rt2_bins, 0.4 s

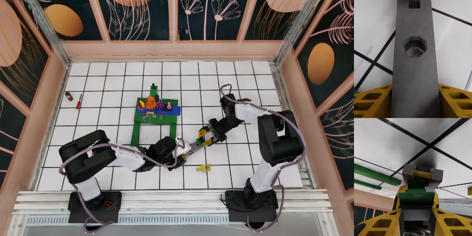R 238 -125 66, -22 68 -70, -85 -48 -21, 25. L 188 -32 15, 34 -61 -72, -87 -49 0, 34. Camera -167 -5 967, 49 -1 -87, -1 -100 1

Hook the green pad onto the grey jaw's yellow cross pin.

0 124 126 126 126 131 128 255 128 128 128 128 128 128 255
